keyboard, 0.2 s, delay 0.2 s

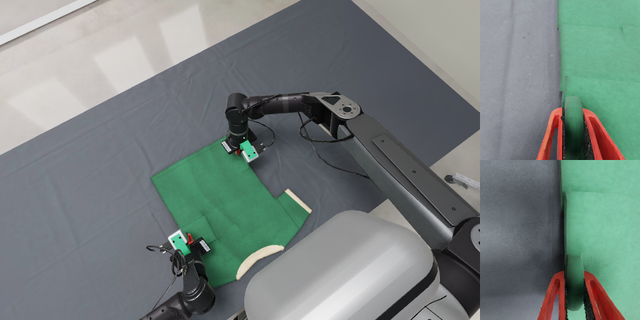R -3 894 348, 2 98 -18, -84 -8 -53, 12. L -164 894 50, -28 75 60, 84 -10 53, 12. Camera 926, 0 94 33, 100 0 0

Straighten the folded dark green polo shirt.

R> d5 s2 e1 x12 L> w3 e1 x12
